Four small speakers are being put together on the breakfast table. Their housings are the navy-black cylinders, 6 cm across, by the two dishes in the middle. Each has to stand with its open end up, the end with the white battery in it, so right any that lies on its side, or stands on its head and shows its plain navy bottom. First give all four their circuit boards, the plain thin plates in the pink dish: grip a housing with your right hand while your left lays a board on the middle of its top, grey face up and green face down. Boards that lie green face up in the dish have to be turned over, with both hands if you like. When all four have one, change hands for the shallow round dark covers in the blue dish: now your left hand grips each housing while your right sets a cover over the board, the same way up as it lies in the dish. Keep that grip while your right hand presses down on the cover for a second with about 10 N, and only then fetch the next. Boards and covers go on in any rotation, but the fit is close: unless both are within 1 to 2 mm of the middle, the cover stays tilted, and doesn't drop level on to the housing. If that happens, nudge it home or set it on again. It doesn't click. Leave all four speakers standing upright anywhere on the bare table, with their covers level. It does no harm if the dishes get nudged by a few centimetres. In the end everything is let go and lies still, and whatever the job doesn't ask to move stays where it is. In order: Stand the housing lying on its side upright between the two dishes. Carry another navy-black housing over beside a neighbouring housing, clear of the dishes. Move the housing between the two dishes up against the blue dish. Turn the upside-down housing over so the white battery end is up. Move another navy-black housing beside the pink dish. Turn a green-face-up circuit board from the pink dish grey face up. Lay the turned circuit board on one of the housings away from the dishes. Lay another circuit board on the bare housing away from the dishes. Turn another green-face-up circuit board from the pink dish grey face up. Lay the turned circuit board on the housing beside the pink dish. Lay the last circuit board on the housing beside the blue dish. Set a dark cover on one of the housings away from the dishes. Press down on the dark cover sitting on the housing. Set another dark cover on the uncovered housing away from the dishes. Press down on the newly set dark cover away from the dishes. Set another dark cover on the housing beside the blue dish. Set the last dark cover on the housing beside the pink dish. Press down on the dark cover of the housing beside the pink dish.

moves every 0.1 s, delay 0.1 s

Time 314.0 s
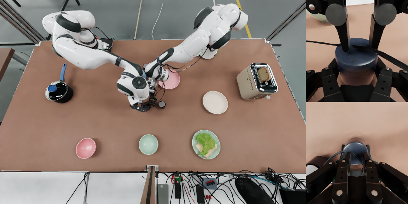C570 R485716321501600500406501533028e387616383 L484730318470537412406500533060e581618396

R499474499 L501497501
R497476499 L501497501500499500525
R497475500 L501497501500499500525
R497478500501499502540 L501497501500499500525
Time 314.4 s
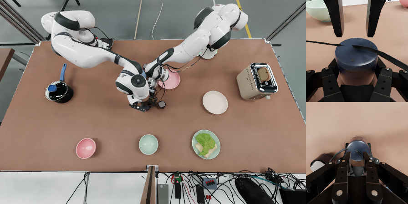C570 R485711320502600499406502533028e386614384 L484730318470538412406500533069e581618396

R497481500501499502540 L501496500500499500516
R497485500501499502540 L503486503
R497487500501499501529 L505479506
R498488500501499501516 L509464517
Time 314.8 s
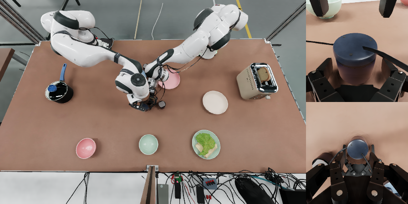C570 R485710320501600499406502533069e386613384 L483731319470538413406499533084e581618396

R498488500 L514451527
R498488500 L521440536
R498488500 L527434541
R498488500 L535442536498498498500
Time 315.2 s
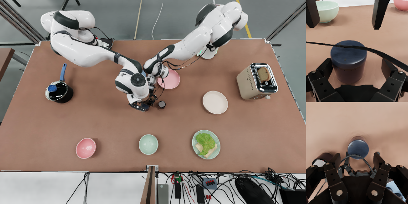C570 R485709320501600500406502534073e386613384 L482722326468538413406498534084e583611398

R498489500 L541453529498497498500
R498492499 L560469522499493498494
R499496499 L575480517500490499494
R498500504 L589487516500488500494e532457517
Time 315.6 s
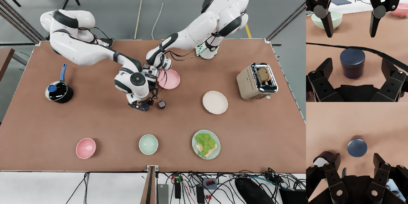C570 R485706320501600500406501533073e386612385 L490714332470538413405500533079e588600402

R498503510500499500500 L597489516499487500500e534457518
R492505529500497500500 L589497516499488500500
R487507547501496500500 L577505515499489500500
R479509567501496500500 L554512512498492501500
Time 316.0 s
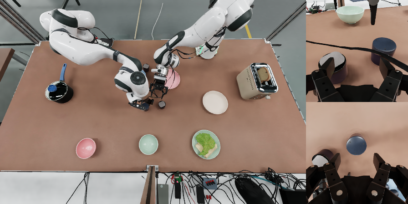C570 R485707325501600502405500530073e383610385 L511717335478539411403501524079e593595402

R473510581500496500500 L536517509498494501500e504504493
R468511590499496500500 L524514506498496502500e504508490
R465512593499496500500 L517513503498497502500
R464512593499496500500 L513507501499498502500
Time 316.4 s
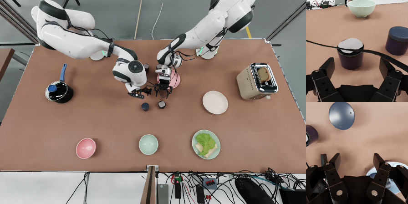C570 R479709349501600505403500523073e374601389 L517723337482539410402501521079e594596401

R464511592499497499500 L511501500499498502500
R466510590498497499500 L509494499498498502500e510501494
R467509588498497499500 L507491499498498502500e512500493
R469509583497497499500e479471527 L508492499498498502500
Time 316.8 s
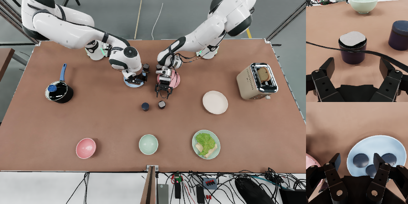C570 R471713377501600508402500518073e366592395 L517725337482539410402500520079e595599398

R472509578497497499500e483475525 L510495500
R479516559496497498500 L511496500
R486522543496498497500 L510495501e511500495
R494526521496499497500 L509494501e512501494
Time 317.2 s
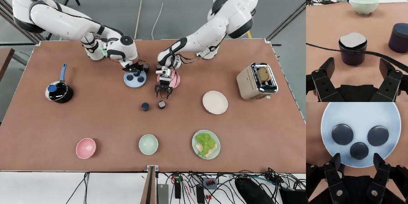C570 R462717399499600509401498513073e362588399 L518725337482539410402499519079e597600396

R500527507496500497500 L510495501
R505522498496501497500 L511496501
R510517497496501497500 L511496502
R512509498496501496500 L510495503e510499496
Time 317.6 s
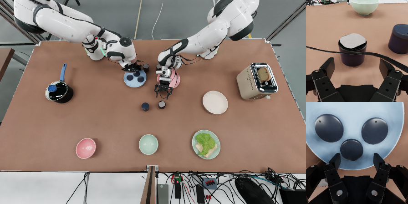C570 R459725402499600509401498513073e364589398 L518725336482539410402498518079e599601394

R513503497496501496500 L509494503498501498500e511500495
R513500497496501496500 L510495503
R512499496496501496500 L512497503
R512499496496501496500 L513497503
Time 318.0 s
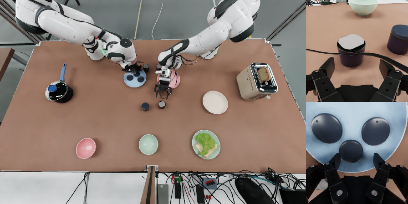C570 R459726402499600509401498513072e365589398 L517724336482539410402498519079e601602393

R512499497497501496500 L511496505498500498500
R512499497497501497500 L510495505497500498500
R512499497497501497500 L510495505497500498500
R512499497497501497500 L511495505497500498500
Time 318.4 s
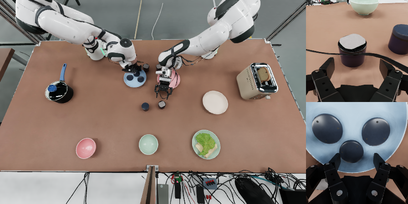C570 R459726402499600509401498513072e365589397 L517725336482539410402498519079e601603392

R512499497497501497500 L511495505
R512499497497501497500 L510495505
R511499497497501497500 L510495505
R507499498498501498500 L510495505
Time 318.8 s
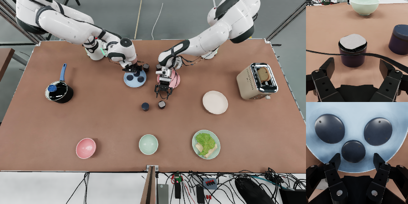C570 R462726402501600507401500513072e366589397 L517725336482539410402498518079e601603392

R503499498 L510495505
R501499497 L510495505
R501499497 L509495505
R501499497 L507495504
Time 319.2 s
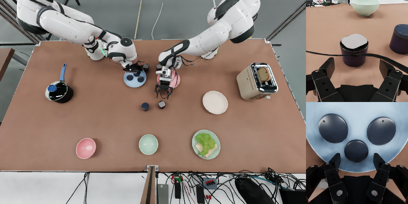C570 R462726402502600507401501514072e366589397 L519725337483538409402500518079e601603392

R500500498 L505495502
L503494500
L502494499
L501494498
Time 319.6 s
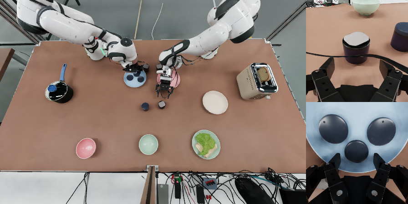C570 R462726402502600507401501514072e366589397 L520725337483538409402500518079e601603392

L501494498
L501494498
L501494498
L501494499
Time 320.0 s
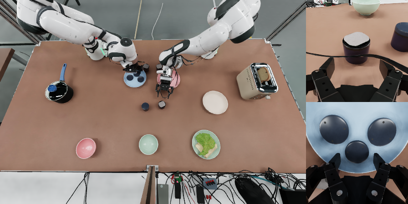C570 R463726401502600506401501514072e366589397 L520725337483538409402500518079e601603392

L501494499
L501496500
L501498500
hold
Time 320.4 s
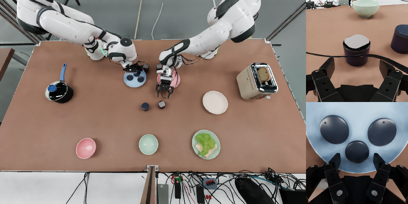C570 R463726401502600506401501514072e366589397 L520724337483537409402500519079e601602393

hold
hold
hold
hold
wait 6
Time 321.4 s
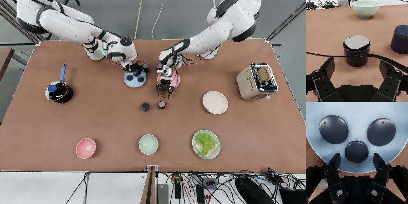C570 R462726401502600506401501514072e366589398 L520723337483537409402500519079e602601393

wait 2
L500501498
R501501500 L500501496
R501505500 L498504489
R501509500 L496507482
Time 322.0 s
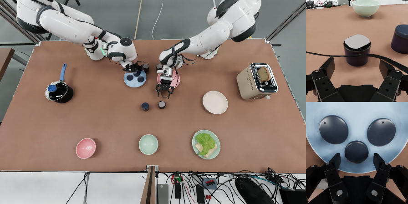C570 R462727401502600506401501514072e367589398 L520724337483537409402501519079e602601393

R502513501 L493510474e506519486
R502515501 L490513469e506524483
R503513501 L489518467
R504511501 L488524467
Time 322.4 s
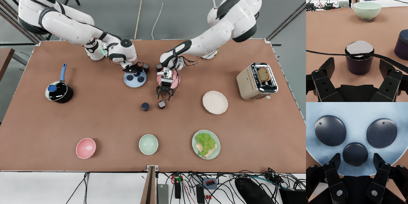C570 R461730401502600505401501514072e369590397 L520723330482536408402500519079e603603392

R505508500 L488526472
R506506500 L488525478
R506506500 L489521486
R506506500 L490518492
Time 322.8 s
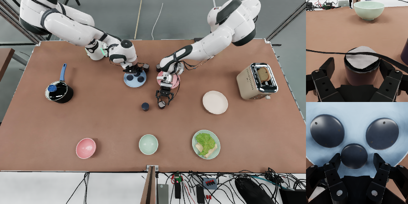C570 R461732402501600505401501514072e370590397 L519726323483537409402500519079e603606389

R507507500 L491515495
R507507500 L492514496
R507506501 L492513497
R507505501 L492513497
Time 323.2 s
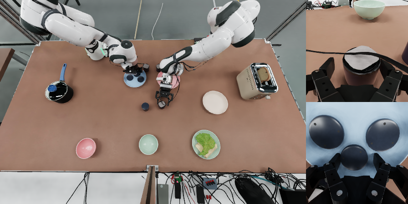C570 R461733401501600504401501514072e370590397 L519726322482537409402500519079e603607389

R507504502 L494513498501500499488
R507504501 L495512499501500500488
R507504501 L495511499501500500489
R507504501 L495510499
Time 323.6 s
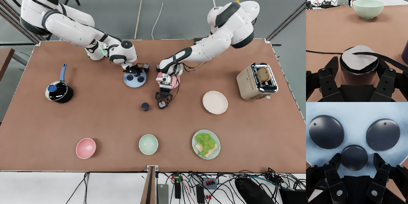C570 R461733401501600504401501514072e371590397 L518727322482537409402500519066e603608388

R507504502 L496510499
R507504502 L496510499
R506504502 L496511499
R506504503 L496511499
R505504503 L496511499
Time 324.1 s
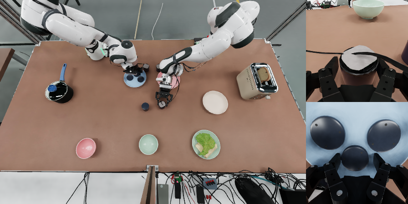C570 R461733401501600504401501514072e371590397 L518727322482537409402500519067e603608388

R505504503 L496511499
R505504503 L496510499
R505504503 L496510499
R505504503502500499494 L497507499
R505504503502500499494 L498504500
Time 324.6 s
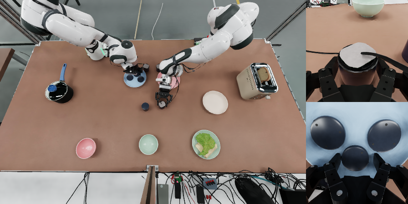C570 R462733401502600504401501514072e371591396 L518729322482537409402499519067e603610387

R503503503502500499495 L498502500
R502502502
R502501501
hold
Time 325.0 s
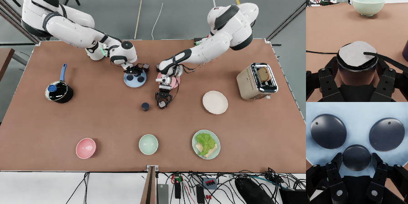C570 R462734401502600505401502514067e371592395 L518730322482538409402500519067e603611387

hold
hold
hold
hold
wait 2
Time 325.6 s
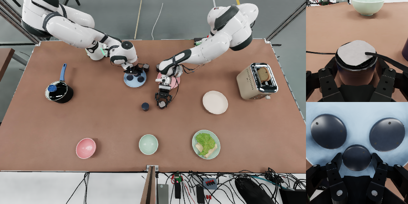C570 R463734401503600505401502514067e371592395 L517730322482538409402500519067e603611387

R501501501501500500494 L501498500500500500494
R501501501501500500494 L501498500499500500494
R501501501501500500495 L502499500499500500495
R500499501e496501499
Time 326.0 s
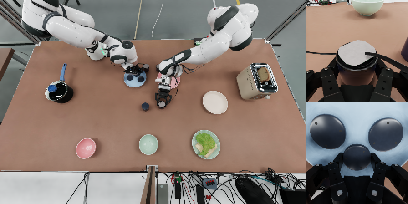C570 R462733401502600505401501514061e370592395 L517730322482538409402500519061e603611387

R499499501
R499499501
R499499501
R499499501
R499499501
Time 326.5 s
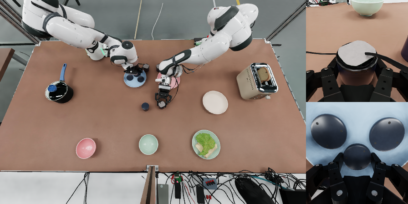C570 R463733401502600505401501514062e370592395 L517730322482537409402500519061e603611387

R499499501
R499499501
R499499501
R498499501 L501499501500500500484
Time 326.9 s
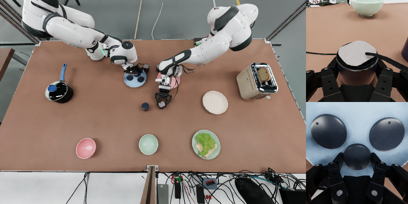C570 R463733401502600505401501515062e370593395 L517730322482537409402500519061e603611387

R498499502 L501499501501500500484
R498499502 L501499501501500500485
R498499502
R498499502
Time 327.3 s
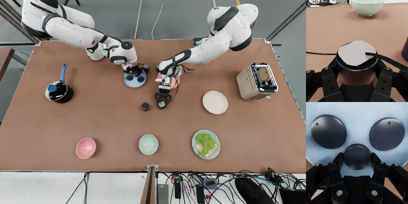C570 R463733401503600506401502515062e370593394 L517730322482537409402500519060e603611387

R498499502
R498499502
R498499502
R498499501
R498499501500500501484
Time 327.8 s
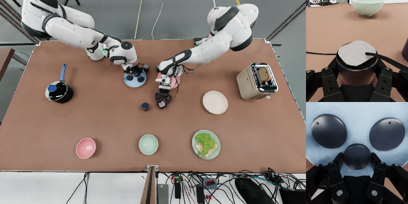C570 R463733401503600506401502514062e369593394 L517730322482537409402500519060e603611386

R498499501500500501484 L500500500
R498499501500500501484 L500501500
R499500501500500501486 L500502500
R499500501500500501486
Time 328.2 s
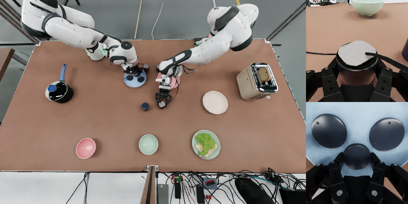C570 R462733402503600506401502513059e369593394 L517730322482537409402500519060e604611386

R499500501500500501486
hold
hold
hold
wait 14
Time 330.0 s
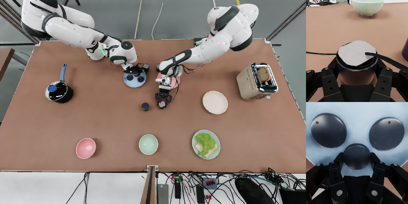C570 R462733402503600506401502513059e369593394 L517730322482537409402500519060e604611386

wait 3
R499498499 L500501500
R499496499
R499486499 L500499500
R499476499 L500497500
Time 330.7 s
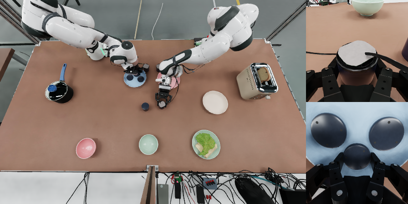C570 R462733403502600507401501514059e369592395 L517730322482538409402500519060e604611387

R499466497 L499497500
R496460493 L499497501
R493459491 L496497502
R492461491 L493497503
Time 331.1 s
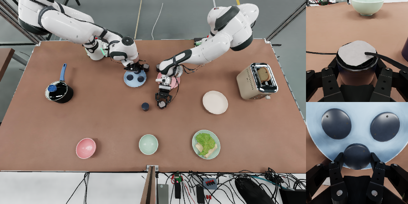C570 R464723404501600508401500513059e366589398 L517730322482538409402500519060e604611387

R492470491 L489497504
R493479491 L486497506
R495488491 L482497507
R497493491 L479497508
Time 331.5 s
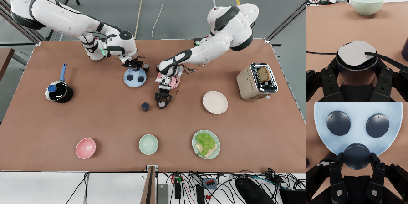C570 R463716404501600507401500513059e362585402 L516730322482538409402500520060e603611387

R498495491 L479497507
R499495490 L481497505
R499495490 L487497502
R499495490 L491497499498497500490
